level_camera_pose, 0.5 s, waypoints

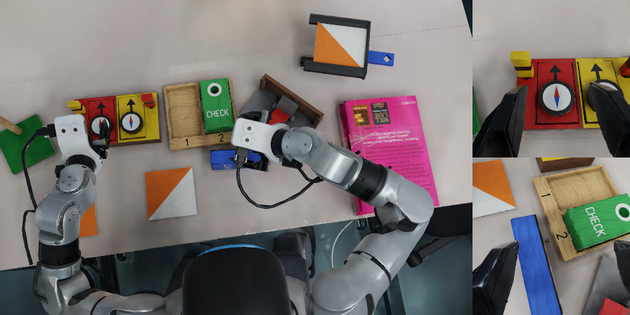R 3 814 224, -68 68 27, 22 -16 96, 72. L -278 815 255, -9 54 84, 99 0 11, 50. Camera 921, 0 97 23, 100 0 0
R501703306432568527522484596072 L430704314491554584599500511050

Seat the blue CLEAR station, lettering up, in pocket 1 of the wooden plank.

R505707301448585498494498600074 L430704314491554584599500511049
